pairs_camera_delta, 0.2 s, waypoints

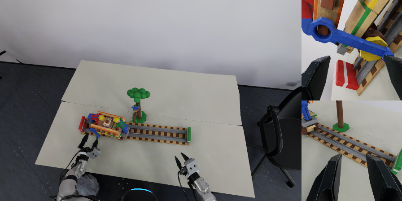R 137 267 894, -46 -61 64, 88 -41 24, 30. L -323 205 1033, 19 -80 57, 45 58 68, 68. Camera 1073, 1 -49 -87

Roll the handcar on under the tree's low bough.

R: position x=+0 y=+0 z=+0 grip=-1 | L: position x=+22 y=+9 z=-1 rotation rx=-4.1 ry=+9.2 rz=-6.4 grip=+1
